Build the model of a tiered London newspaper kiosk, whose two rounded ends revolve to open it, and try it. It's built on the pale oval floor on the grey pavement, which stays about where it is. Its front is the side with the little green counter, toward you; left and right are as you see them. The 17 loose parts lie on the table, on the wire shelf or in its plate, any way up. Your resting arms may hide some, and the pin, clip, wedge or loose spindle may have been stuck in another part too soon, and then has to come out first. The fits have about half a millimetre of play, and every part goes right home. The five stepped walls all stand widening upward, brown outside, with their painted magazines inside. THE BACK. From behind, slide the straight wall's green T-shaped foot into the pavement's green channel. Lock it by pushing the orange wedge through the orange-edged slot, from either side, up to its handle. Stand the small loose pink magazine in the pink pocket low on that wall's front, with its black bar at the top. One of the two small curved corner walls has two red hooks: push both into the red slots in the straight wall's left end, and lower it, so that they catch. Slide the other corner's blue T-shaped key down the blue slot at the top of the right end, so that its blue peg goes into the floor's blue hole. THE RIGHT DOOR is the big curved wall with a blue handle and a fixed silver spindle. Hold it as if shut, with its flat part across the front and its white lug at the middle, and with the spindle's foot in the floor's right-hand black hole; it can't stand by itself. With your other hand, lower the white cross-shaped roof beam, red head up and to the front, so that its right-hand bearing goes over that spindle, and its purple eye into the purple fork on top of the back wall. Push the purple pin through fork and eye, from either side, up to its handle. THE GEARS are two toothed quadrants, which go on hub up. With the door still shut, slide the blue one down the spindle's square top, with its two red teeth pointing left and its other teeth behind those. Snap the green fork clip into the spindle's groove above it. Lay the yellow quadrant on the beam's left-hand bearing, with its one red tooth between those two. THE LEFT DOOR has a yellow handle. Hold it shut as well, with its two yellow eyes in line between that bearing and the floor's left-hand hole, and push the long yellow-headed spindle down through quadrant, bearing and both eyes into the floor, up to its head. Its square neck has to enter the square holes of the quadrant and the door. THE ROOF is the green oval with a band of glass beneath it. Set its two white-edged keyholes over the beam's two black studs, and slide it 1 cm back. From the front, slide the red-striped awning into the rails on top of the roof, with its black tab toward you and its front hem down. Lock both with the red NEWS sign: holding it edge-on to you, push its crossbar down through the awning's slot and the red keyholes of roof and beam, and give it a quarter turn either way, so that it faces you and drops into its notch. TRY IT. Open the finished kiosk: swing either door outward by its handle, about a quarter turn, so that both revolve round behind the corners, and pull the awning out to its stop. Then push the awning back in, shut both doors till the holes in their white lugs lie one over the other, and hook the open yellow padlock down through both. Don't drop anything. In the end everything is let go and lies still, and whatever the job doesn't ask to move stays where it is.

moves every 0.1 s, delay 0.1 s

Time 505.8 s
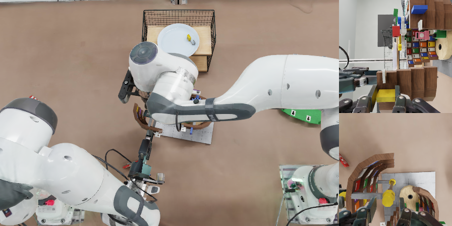C571 R479711329500600499523501597039e590615293 L475716308523499597500600501028e420608271

hold
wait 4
R501499500500500499461
R501499500500500499461
R500499500500501500463
R499500501500501500478
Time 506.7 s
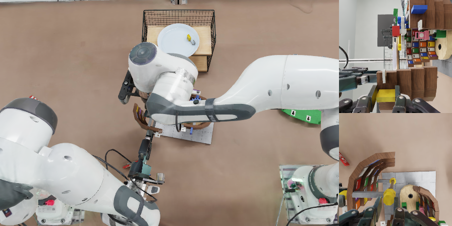C571 R479710328501600499523501597019e590615293 L475716308524499597500600501028e420608271

R499500501500501500482
R499500501500501500482
R499500500500501500482
hold
hold
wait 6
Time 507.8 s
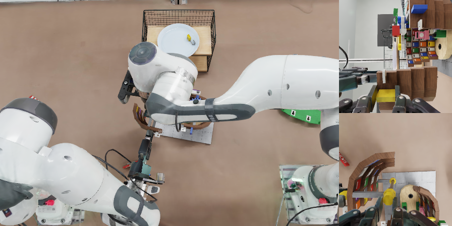C571 R479710328501600499523501597017e590615293 L475716308523499597500600501028e420608271

R500497500
R500494500
R500493501
R500491501
R499489500
R499489500
